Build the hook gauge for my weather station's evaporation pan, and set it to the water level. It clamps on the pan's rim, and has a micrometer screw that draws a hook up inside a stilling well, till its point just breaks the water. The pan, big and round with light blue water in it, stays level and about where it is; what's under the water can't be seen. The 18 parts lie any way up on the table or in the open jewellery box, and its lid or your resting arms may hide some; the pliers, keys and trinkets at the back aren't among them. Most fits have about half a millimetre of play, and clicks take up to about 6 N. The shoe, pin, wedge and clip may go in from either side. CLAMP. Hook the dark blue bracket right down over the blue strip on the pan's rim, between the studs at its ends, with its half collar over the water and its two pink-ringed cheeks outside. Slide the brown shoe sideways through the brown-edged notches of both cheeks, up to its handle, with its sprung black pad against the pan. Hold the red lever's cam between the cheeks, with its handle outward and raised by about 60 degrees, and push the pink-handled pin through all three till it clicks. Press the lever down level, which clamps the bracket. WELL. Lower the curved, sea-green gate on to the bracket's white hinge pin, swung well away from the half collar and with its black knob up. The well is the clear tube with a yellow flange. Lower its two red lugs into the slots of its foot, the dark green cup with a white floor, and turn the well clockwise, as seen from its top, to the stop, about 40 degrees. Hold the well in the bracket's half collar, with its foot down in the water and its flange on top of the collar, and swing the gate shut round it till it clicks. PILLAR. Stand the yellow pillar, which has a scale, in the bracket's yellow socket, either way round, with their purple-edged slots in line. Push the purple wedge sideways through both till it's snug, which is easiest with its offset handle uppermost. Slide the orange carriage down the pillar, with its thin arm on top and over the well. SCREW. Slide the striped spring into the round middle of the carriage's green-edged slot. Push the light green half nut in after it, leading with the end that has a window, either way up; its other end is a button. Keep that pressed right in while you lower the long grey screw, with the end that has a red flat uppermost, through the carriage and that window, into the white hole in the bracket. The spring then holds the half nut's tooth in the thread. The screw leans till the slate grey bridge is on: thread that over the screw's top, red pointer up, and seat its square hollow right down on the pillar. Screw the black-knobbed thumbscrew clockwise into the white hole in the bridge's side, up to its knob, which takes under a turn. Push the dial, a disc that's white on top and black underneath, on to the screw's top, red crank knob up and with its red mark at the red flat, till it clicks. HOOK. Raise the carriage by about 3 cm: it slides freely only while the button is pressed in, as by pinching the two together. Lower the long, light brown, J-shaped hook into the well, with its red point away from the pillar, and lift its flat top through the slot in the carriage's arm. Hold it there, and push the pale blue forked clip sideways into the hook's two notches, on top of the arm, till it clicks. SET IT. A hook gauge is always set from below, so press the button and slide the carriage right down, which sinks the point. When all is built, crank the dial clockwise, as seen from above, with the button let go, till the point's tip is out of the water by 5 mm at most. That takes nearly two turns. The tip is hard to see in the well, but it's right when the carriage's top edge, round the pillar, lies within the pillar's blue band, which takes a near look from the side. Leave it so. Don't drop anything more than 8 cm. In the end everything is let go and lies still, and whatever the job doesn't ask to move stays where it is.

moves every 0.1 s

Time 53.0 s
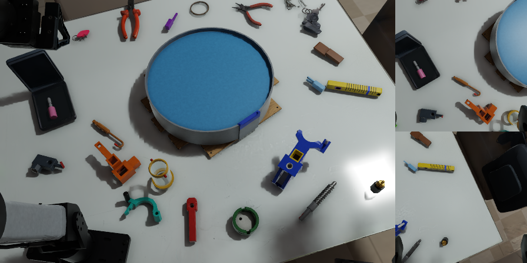C562 R596603333504588548600500490098 L425604355506588547599501487098

R490510504497503502460
R479520508495506504460
R474527511493509505462
R475529509492513504479
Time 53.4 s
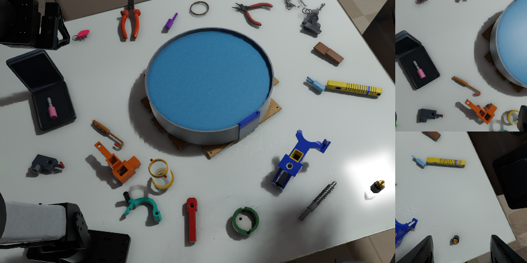C562 R588609335501590543599504489043 L425604355506588547599501487098

R475529508492515503491
R476528507493515502500
R476528505495516501500
R475528503495516500500
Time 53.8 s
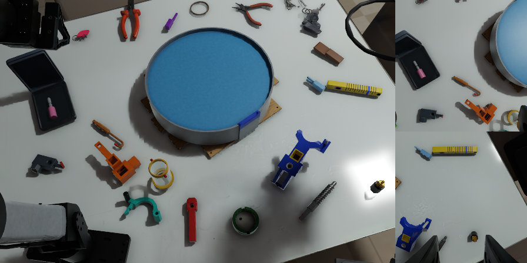C562 R577618337502594535598505480039 L425604355506588547599501487098

R476527502496516499500
R476527501497516498500
R475528499497516497500
R476527498498516496500
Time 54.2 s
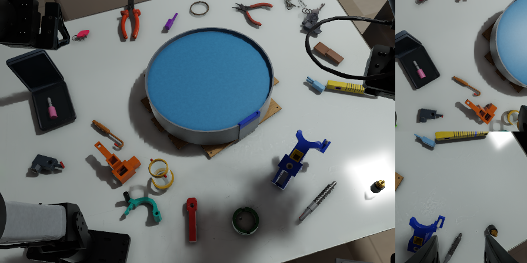C562 R566627337507595530595503470039 L425604355506588547599501487098

R477527497500516495500
R477527495502516495500
R478526494502515495500
R478526492504515494500
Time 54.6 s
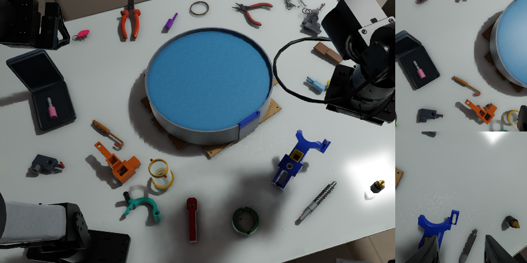C562 R556636334513595528592499461039 L425604355506588547599501487098

R478527491505515494500
R479526491506515494500
R481526490508515494500
R482526490510514494500
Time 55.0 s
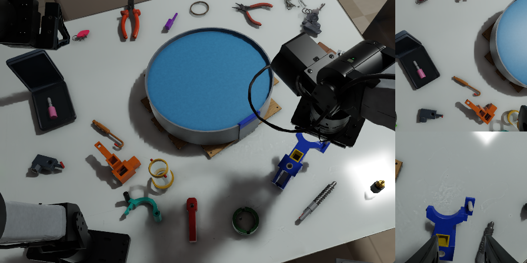C562 R547646329520593530588496452039 L425604355506588547599501487098

R484524490510513494500
R491516494509511495500
R495514498508509496500
R497513501508508497500
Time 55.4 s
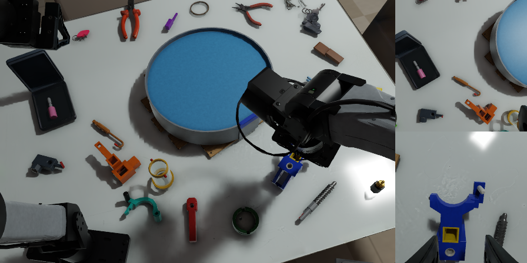C562 R541652326525591534584497445038 L425604355506588547599501487098

R497514501507506496500
R498513500506505496500
R499511500506504496500
R499509501505503497500
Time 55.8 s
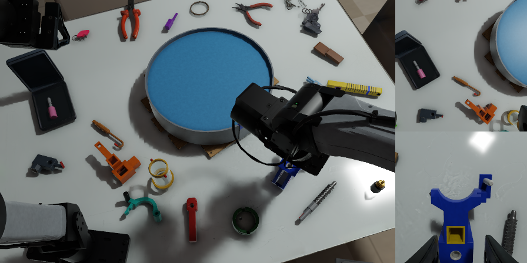C562 R539656325528589536582498442038 L425604355506588547599501487098

R500508501505503497500
R500508501505503497500
R500508500505502496500
R500506501504502497500
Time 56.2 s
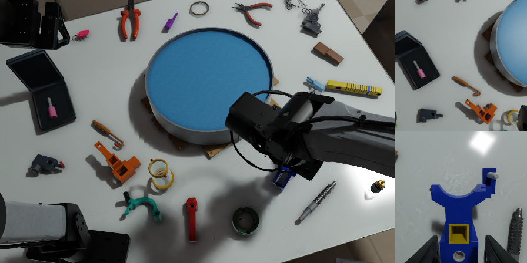C562 R538658325529588538581499441038 L425604355506588547599501487098

R502504502503502497500
R503502502503501497500
R503501502503501497500
R503500502503500497500
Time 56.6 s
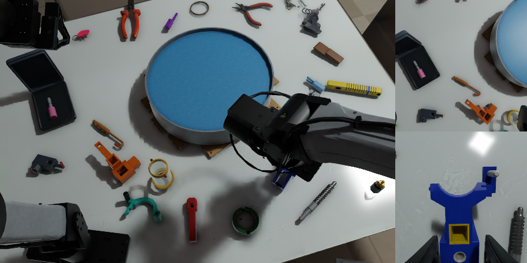C562 R538659325530588538580499440038 L425604355506588547599501487098

R503501502503500497500
R502501502502500498500
R502501501
R501500501
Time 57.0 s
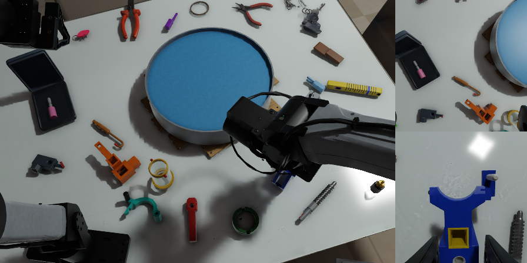C562 R539659325531586540580499440038 L425604355506588547599501487098

hold
hold
hold
R502505504500500501506
R503509507500500501506
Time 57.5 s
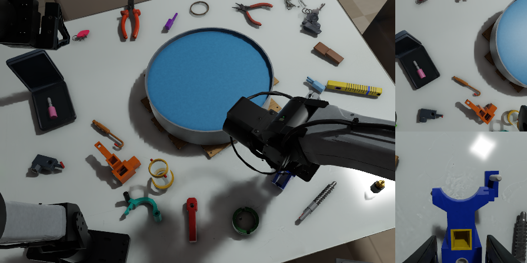C562 R538660326530586541580501440042 L425604355506588547599501487098

R506511507
R508511507
R508507505
R507506504
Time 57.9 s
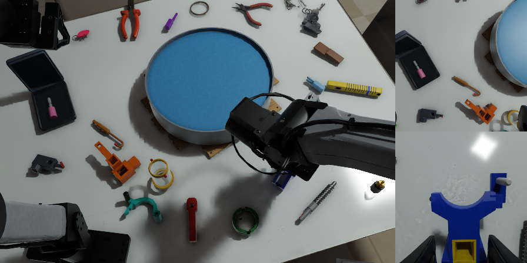C562 R539663328530586541580501440044 L425604355506588547599501487098

R506506505
R507508505
R507509505
R507507504
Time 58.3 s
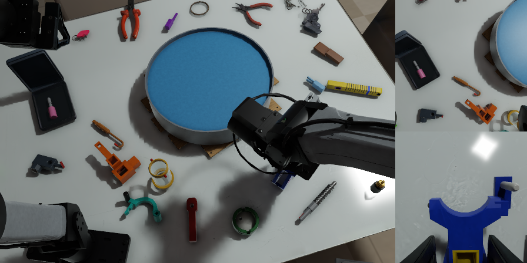C562 R540665329530586542580501440044 L425604355506588547599501487098

R506504503
R505502502
R504501502
R504501501
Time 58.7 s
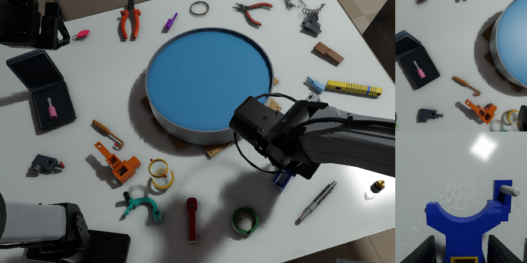C562 R540666329531586541580500440044 L425604355506588547599501487098

R503501501
hold
hold
hold
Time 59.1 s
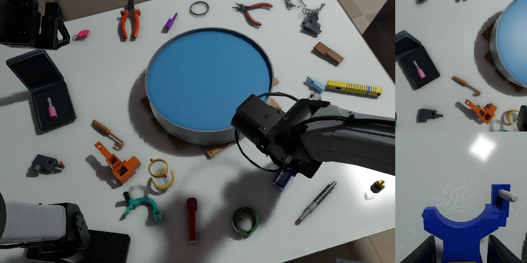C562 R541666330531586541580499440044 L425604355506588547599501487098

hold
R499501499500499501468
R499500500500499501468
R500499500500500501485
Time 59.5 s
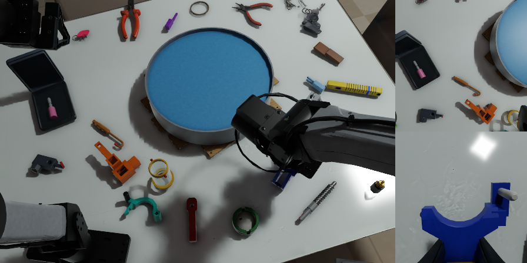C562 R541666330530586541581500441025 L425604355506588547599501487098

R500499499500500501488
R500499499500500501488
R500499499500500501488
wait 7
R497487501499498500490
R495474503498496500490
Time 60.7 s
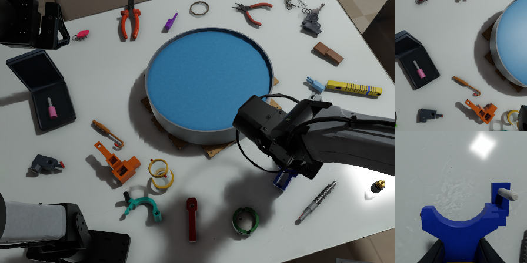C562 R542666328531587538581497441026 L425604355506588547599501487098

R484469512496490501490
R472465525497484503490
R468468528496479503490
R470475526493476501490
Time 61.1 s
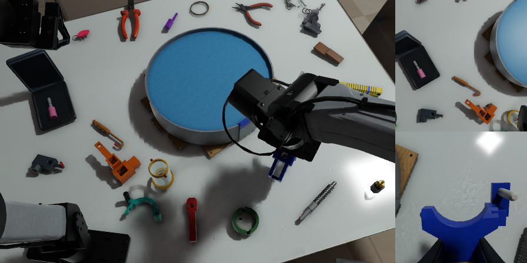C562 R535656333522590537589497454026 L425604355506588547599501487098

R472481524492474499490
R472483523492473499490
R474483521493474499490 L514503504505500502500
R476484520495476500490 L528505507510500504500
